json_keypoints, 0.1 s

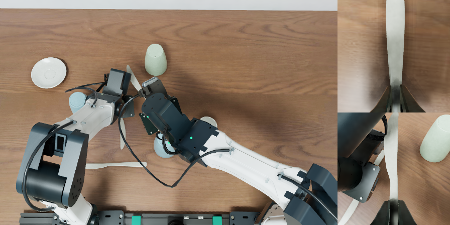R 314 77 167, 65 40 -65, 50 -87 -3, 10. L 358 185 15, 34 5 -94, 9 -100 -2, 10. Camera 28 35 899, 34 -1 -94, 0 -100 1
{"right": {"points": [235.2, 29.4, 244.2, 306.0, 90.0, 167.1, 321.1, 64.0, 166.4]}, "left": {"points": [316.7, 179.7, 127.3, 359.3, 170.6, 14.5, 356.6, 200.2, 15.0]}}

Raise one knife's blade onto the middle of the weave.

{"right": {"points": [235.2, 29.2, 244.1, 308.8, 85.4, 167.1, 318.8, 68.1, 166.6]}, "left": {"points": [309.0, 181.3, 152.7, 358.3, 173.9, 43.1, 356.5, 193.8, 42.8]}}
